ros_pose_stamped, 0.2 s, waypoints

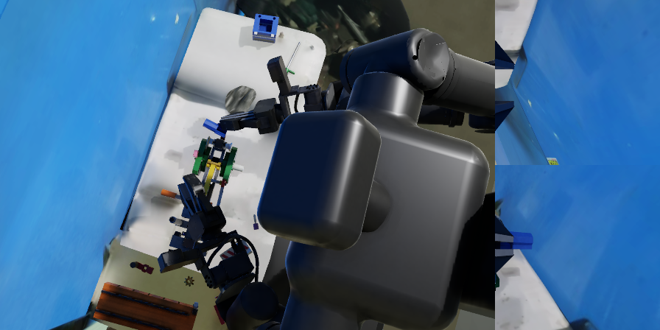R 263 -167 152, 87 38 -30, 4 -67 -74, 7. L 294 6 195, 70 -70 -14, -26 -43 87, 34. Camera 124 99 1150, 6 -18 -98, -95 -32 0
right_pose: {position: {x: 0.2629, y: -0.1667, z: 0.1518}, orientation: {x: -0.784, y: 0.189, z: -0.471, w: 0.357}}
right_gripper: {position: 0.0073}
left_pose: {position: {x: 0.2936, y: 0.0063, z: 0.1948}, orientation: {x: 0.747, y: 0.104, z: 0.396, w: 0.524}}
left_gripper: {position: 0.0335}

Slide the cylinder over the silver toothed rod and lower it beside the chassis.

right_pose: {position: {x: 0.2790, y: -0.0562, z: 0.1763}, orientation: {x: -0.676, y: 0.260, z: -0.466, w: 0.509}}
right_gripper: {position: 0.0000}
left_pose: {position: {x: 0.2972, y: 0.0007, z: 0.1938}, orientation: {x: 0.747, y: 0.107, z: 0.389, w: 0.529}}
left_gripper: {position: 0.0351}
